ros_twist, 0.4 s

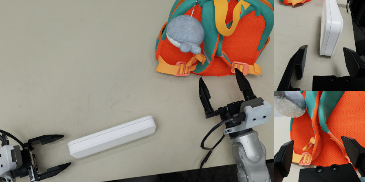R 338 -164 129, 95 27 13, 28 -96 -3, 79. L 195 192 48, 33 -93 -18, -94 -34 2, 61. Camera 100 22 681, 35 0 -93, -1 -100 0

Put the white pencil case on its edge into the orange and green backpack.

right_twist: {linear: {x: 0.021, y: -0.014, z: 0.009}, angular: {x: -0.11, y: -0.24, z: -0.16}}
right_gripper: {position: 0.080}
left_twist: {linear: {x: 0.000, y: 0.000, z: 0.000}, angular: {x: 0.00, y: 0.00, z: 0.01}}
left_gripper: {position: 0.062}
